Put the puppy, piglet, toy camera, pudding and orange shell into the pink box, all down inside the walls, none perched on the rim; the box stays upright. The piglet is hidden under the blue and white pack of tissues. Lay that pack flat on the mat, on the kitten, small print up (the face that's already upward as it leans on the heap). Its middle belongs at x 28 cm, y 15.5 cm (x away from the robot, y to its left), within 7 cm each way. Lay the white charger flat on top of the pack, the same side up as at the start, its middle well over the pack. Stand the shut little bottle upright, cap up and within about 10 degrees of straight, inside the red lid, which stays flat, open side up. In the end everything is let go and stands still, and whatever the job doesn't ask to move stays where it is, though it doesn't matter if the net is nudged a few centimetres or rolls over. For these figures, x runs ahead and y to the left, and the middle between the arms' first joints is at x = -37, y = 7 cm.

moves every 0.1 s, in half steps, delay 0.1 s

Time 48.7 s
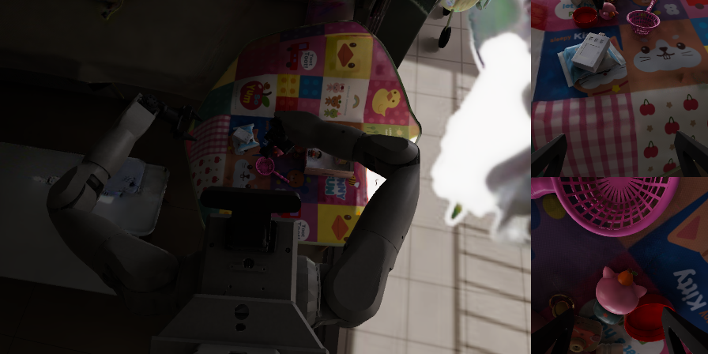C570 R517816395500600501424499565072e599719336 L437793402575564487483500402089e364733308

R504558488
R503536490
R497516500e498542480
R497502508502498501460e501534483
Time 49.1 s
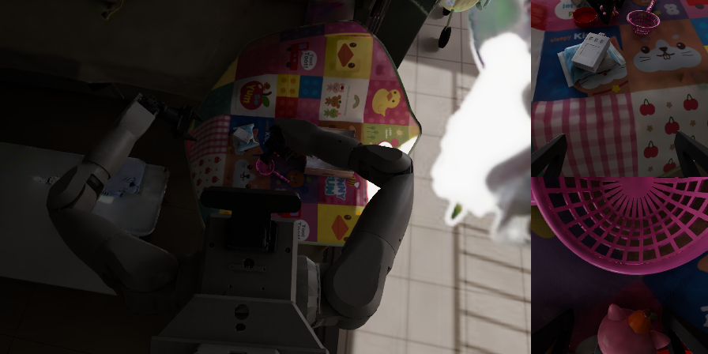C570 R518825393501600499423502564072e597729332 L437793402575564487483500402089e364733308

R498502503500500503460
R507514488497500500460
R506510492498500499460
R506512492498500499460
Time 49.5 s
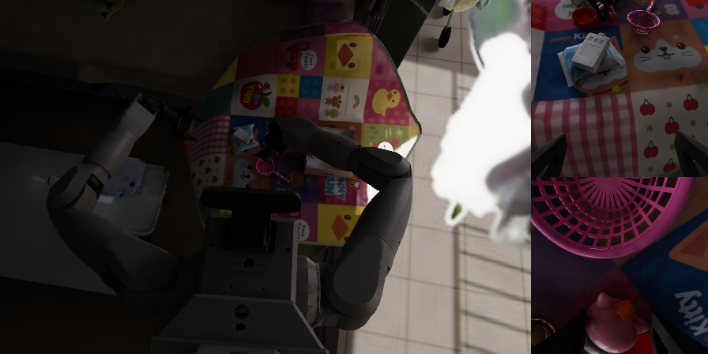C570 R516823395499600502423498564050e597732331 L437793402575564487483500402089e364733308

R506510492498500499460
R505486494
R505462494
R506434499e521504486
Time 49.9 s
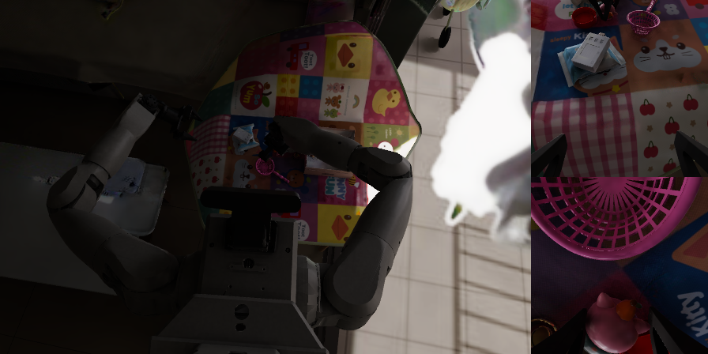C570 R516823394500600500423500563050e597732331 L437793402575564487483500402089e364733308

R500412513e520502488
R495438516505502504490
R500480503
R499496502
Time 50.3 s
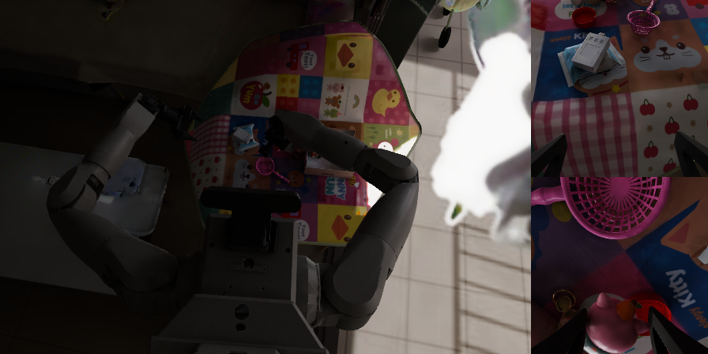C570 R517811394500600500423500563050e600732329 L437793402575564487483500402089e364733308

R498496503
R498492506
R498492506
R499494504
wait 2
R525474504
R549450508
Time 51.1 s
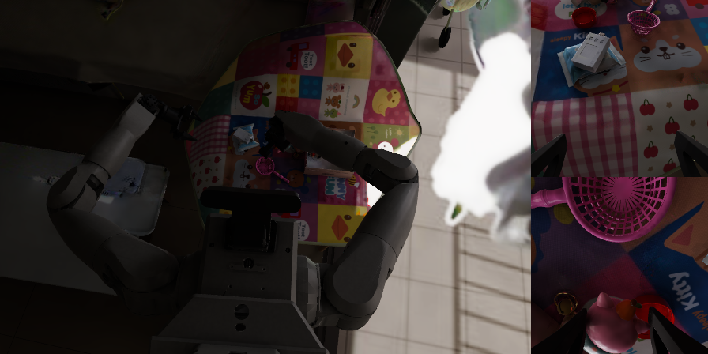C570 R517812393500600500423500564050e602731329 L437793402575564487483500402089e364733308

R596444517500492500490
R624450526503482500490e576472458
R642474523503480500490e578480449
R644494517501480498490
